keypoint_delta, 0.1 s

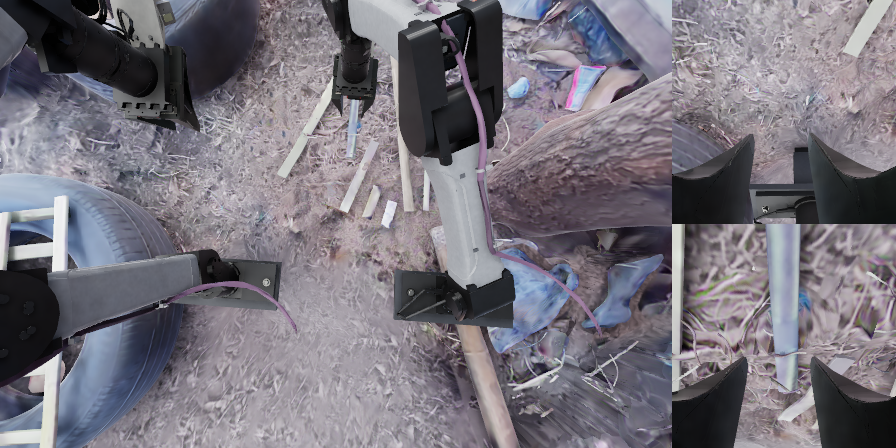R 16 572 378, 0 100 7, 99 1 -11, 47. L -280 388 243, 2 96 28, 100 0 -7, 41. Camera 639, -4 99 16, 100 4 0

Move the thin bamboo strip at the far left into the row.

R499501505501500504510498505 L500500500504500500495500501
